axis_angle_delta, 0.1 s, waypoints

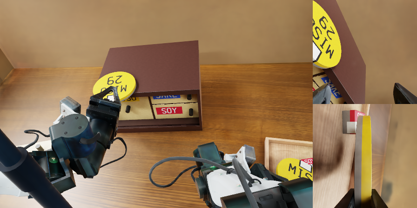R 210 -335 93, 39 -83 -40, 12 -39 91, 12. L 303 63 266, 100 4 -4, 5 -34 94, 58. Camera -116 -201 700, 66 24 -71, 18 -97 -16

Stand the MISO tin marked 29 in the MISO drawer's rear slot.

right position: -1.3 -0.8 -0.6; rotation: -0.64 0.69 -0.35 3.5; gripper: 0.0
left position: -0.2 1.0 -4.0; rotation: -0.61 -0.09 0.79 10.8; gripper: 5.8
